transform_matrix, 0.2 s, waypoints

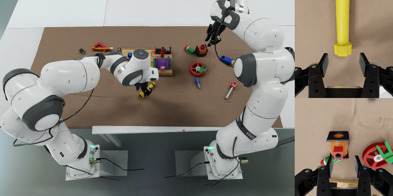R 647 -373 119, -6 23 -97, -98 -18 2, 44. L 316 56 65, -5 4 -100, -67 -74 0, 58. Camera -179 1 1049, 42 2 -91, 0 -100 -2
right matrix: 0.170 -0.984 -0.059 0.647 -0.957 -0.179 0.229 -0.373 -0.236 0.018 -0.972 0.119; gripper: 0.044
left matrix: 0.743 -0.667 -0.047 0.316 -0.666 -0.745 0.038 0.056 -0.060 0.003 -0.998 0.065; gripper: 0.058

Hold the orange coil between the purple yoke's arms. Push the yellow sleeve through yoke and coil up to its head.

right matrix: 0.170 -0.984 -0.044 0.656 -0.950 -0.176 0.257 -0.365 -0.261 -0.002 -0.965 0.112
left matrix: 0.746 -0.664 -0.046 0.316 -0.663 -0.748 0.038 0.057 -0.060 0.002 -0.998 0.065
